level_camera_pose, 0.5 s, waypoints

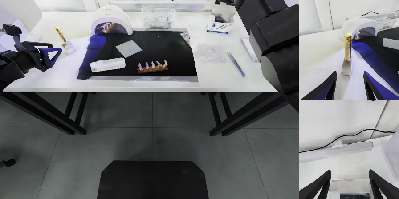R 329 275 652, 14 61 78, 98 1 -18, 66. L -353 334 413, 47 23 85, 88 0 -48, 47. Base. Camera 390, 0 86 50, 100 -1 0
R582569413514561578598501482066 L412584353547523585588500452047 B500500500

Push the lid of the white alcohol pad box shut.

R579578407513562577599501483068 L412584353547523585588500452048
